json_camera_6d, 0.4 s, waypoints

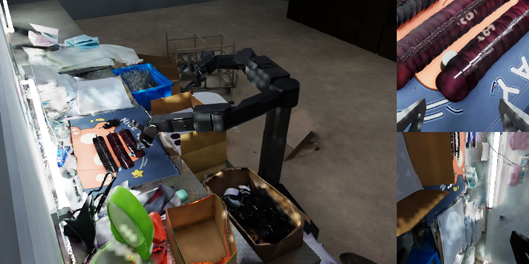R -81 -292 1983, -87 49 -7, -35 -70 -62, 99. L -276 52 1761, -48 54 69, 25 -67 70, 77. Camera 1116, 0 -83 -56
{"right": {"position": [-0.081, -0.292, 1.983], "rotation": [0.359, 0.515, -0.778, -0.346, -0.701, -0.623], "gripper": 0.099}, "left": {"position": [-0.276, 0.052, 1.761], "rotation": [-0.839, -0.511, -0.184, 0.253, -0.667, 0.700], "gripper": 0.077}}

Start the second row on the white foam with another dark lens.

{"right": {"position": [-0.080, -0.293, 1.981], "rotation": [0.359, 0.515, -0.778, -0.346, -0.701, -0.623], "gripper": 0.099}, "left": {"position": [-0.295, 0.089, 1.783], "rotation": [-0.842, -0.506, -0.189, 0.240, -0.664, 0.708], "gripper": 0.078}}
